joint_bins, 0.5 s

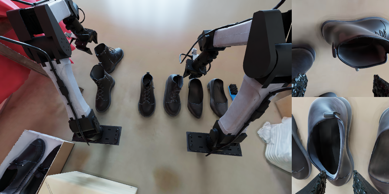R joints 6 111 68 -44 -16 9, 339 -167 163, 2 28 -96, -6 -96 -28, 33. L joints 17 129 112 -61 6 -58, 467 377 227, 21 -5 -98, 94 -26 22, 75. Camera -78 -1 719, 44 8 -89, 9 -100 -4

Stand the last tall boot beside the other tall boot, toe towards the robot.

128 128 128 128 128 128 92 127 138 104 163 127 127 205
